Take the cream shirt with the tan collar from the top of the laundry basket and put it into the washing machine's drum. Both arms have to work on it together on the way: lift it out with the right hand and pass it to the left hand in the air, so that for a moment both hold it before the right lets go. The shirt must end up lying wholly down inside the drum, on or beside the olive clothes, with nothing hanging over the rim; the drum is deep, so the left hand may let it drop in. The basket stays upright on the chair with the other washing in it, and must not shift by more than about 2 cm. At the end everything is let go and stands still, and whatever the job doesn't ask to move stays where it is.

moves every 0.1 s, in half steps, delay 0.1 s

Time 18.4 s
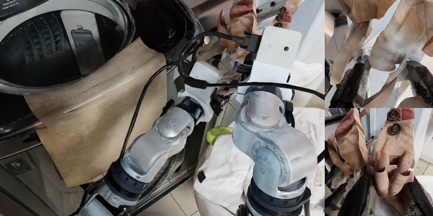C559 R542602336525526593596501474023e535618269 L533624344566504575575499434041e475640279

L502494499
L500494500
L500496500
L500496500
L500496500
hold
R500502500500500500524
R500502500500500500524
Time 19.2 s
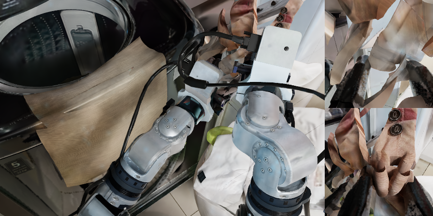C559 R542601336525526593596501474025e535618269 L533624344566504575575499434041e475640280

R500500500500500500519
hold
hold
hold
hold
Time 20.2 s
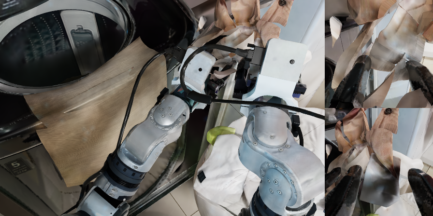C559 R542600331522521595598500478060e537620267 L528619350560501580580500440041e474637282

R509500475504494498505 L446490542497488499490
R514506481502492499500 L443488541497488499490
R517510482502492499500 L436484544497486499490
R517510484503492501500 L433488543496484500490
R518508486503492501500 L430492540496482500490
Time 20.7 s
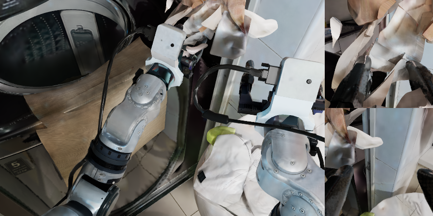C559 R545600325518518597598499482073e543623264 L514615360550501586586500450041e470635287

R521510487501494502500 L430494540496482502490
R519510488501494502500e548506465 L426496537496480502490
R521510487503494503500e554506458 L424500536496480500490
R518512491502492504500 L423502534496478500490
R512512493502490504500 L419502535497478499490
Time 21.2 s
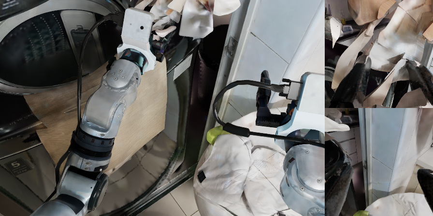C559 R551602322515516598599499485073e552625257 L498614368537503593593500463041e466632290

R517508489503492501500 L419504533496476502490
R523510486503494501500 L419500533498476501490
R518504491e528498467 L418502531498476501490
R514500497e521494478 L416502532498476501490
L415502530498476501490
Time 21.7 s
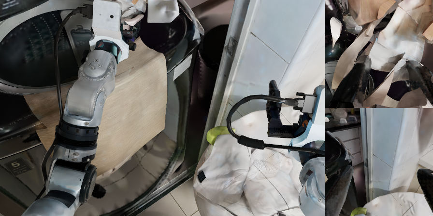C559 R554604320509515598600499491073e558626250 L481615375522506597598499479041e462631291

R504504500 L416506526496478502490
R510502498 L414510522496478500490
R510502498 L415512520496478500490
R510502498 L415516515494478500490
R506502500 L414518511494480500490
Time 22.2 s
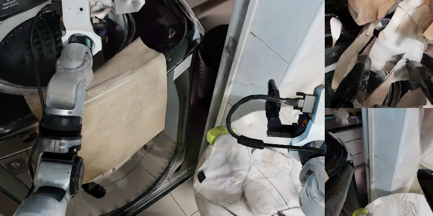C559 R554604320508515598600500491073e559625249 L463617380506509599600498495041e457628293

L413520510494480500490
Re510494492 L412524508494480500490
Re510494492 L412526508492480501490
L412526508492480501490
R496502502 L414524507492480501490
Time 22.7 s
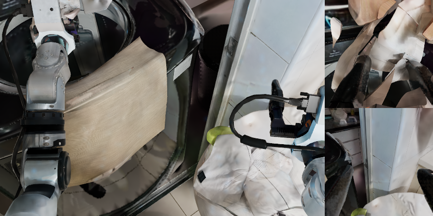C559 R555604320509515598600500491073e560625248 L445622382491514599600498509041e452626293

L425518507494484500490
L438512506496486502490
L448510504496488502490
L458508502498490501490
L468504500498494501490
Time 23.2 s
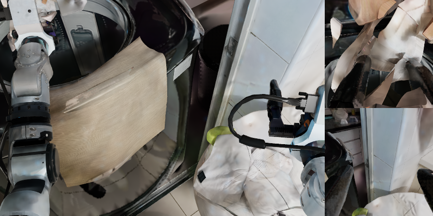C559 R554604320509515598600500491073e560625248 L432626383481519596598499520041e449623294

L472500501499494503490
L475498502
L475498502501494502490
L475498502
L474498500498494501490
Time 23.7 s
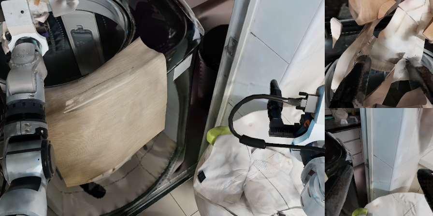C559 R555604320509515598600500491073e560625248 L428628384478520595597499523041e448621295

L472498501
L478498500
L485498500
L490496497
L491492499
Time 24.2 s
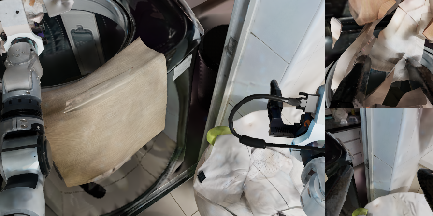C559 R555604320509515598600500491073e560625248 L425629384476522595597499525041e447619295

L491492499
L491496499
L493494499
L496494500
L497496499
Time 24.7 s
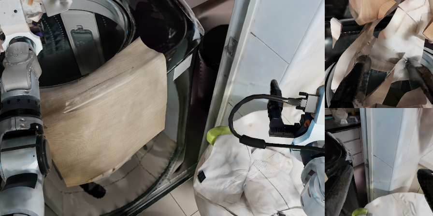C559 R555604320509515598600500491073e560625248 L424628384476521595597499525041e447619295

hold
hold
L499502498500500500536
L499502498500500500536
L500502500500500500530
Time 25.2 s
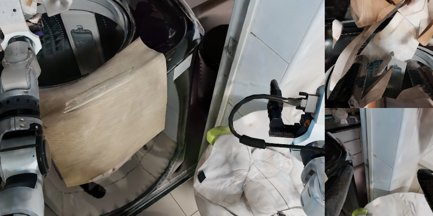C559 R555604320509515598600500491073e560625248 L424627384476520595597499525056e446619295

L500508500497500499510
L500510500
L500506500
hold
L505492487486500497460
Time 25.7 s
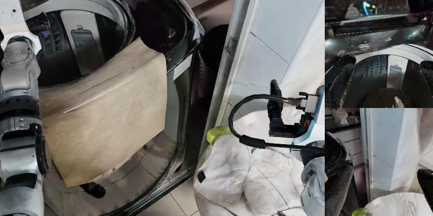C559 R555604320509515598600500491073e560625248 L424627384475520595597499525076e446618295

L510484472474500494460
L511476463467500492489
L511476459464500491509
L513484458459500491533
L513490458458500491526
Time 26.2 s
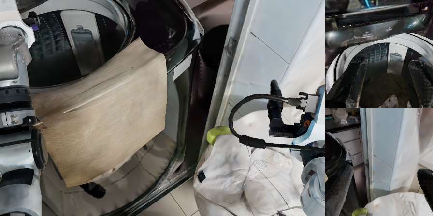C559 R555604320509515598600500491073e560625248 L425621378476539589597499526056e446614296

L508502471470500495514
L504518483482500499500
L500518494492500501500
L501510497
L502508499
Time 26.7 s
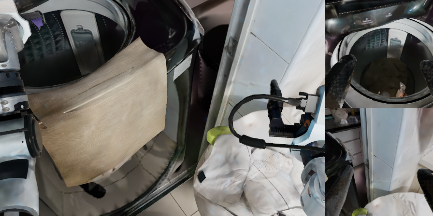C559 R555604320509515598600500491073e560625248 L427620373478552583597500526076e446607297

L502506499
L502506499
L500504500
hold
hold
hold
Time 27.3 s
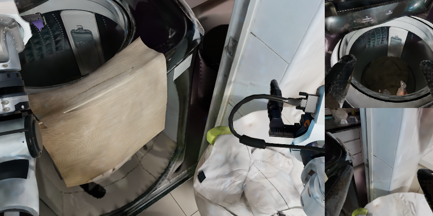C559 R555604320509515598600500491073e560625248 L427621373478553582597500526076e446607297

hold
hold
hold
hold
hold
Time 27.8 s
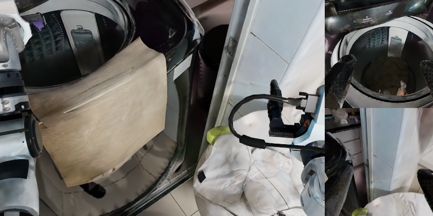C559 R555604320509515598600500491073e560625248 L427621373478553582597500526076e446607297

hold
hold
hold
hold
hold
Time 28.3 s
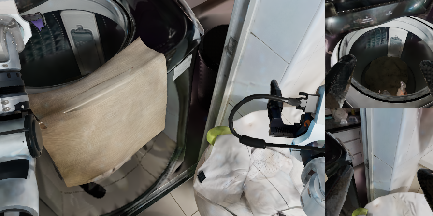C559 R555604320509515598600500491073e560625248 L427621373478553582597500526076e446607297

hold
hold
hold
hold
hold
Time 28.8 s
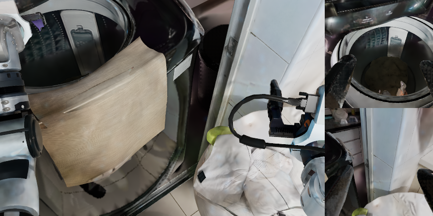C559 R555604320509515598600500491073e560625248 L427621373478553582597500526076e446607297

done
